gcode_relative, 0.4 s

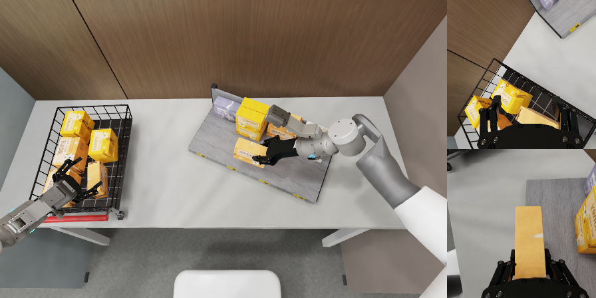R 496 -102 153, 21 71 -67, 93 -36 -9, 34. L 402 346 234, 80 -38 -47, -60 -54 -59, 72. Camera 139 -25 879, 45 3 -89, 0 -100 -3

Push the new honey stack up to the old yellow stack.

T1 G91 G1 X11.0 Y-55.8 Z-28.6 A-4.1 B-3.3 C-3.5 S0.0
T2 G91 G1 X-9.8 Y65.5 Z-27.5 A-11.2 B13.2 C20.5 S72.4
